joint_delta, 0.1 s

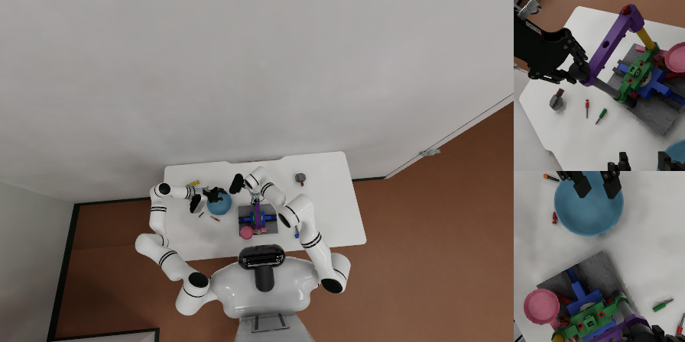R joints 129 93 -34 49 -4 65 -28, 359 -1 255, 0 0 -100, 90 -43 0, 28. L joints -42 -76 103 52 -106 -85 142, 398 173 244, 7 -67 -74, -55 59 -59, 38. Camera 74 11 1396, 36 -2 -93, -10 -100 -1

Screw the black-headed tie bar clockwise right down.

R506503483505520496580497 L500500500500500500500501
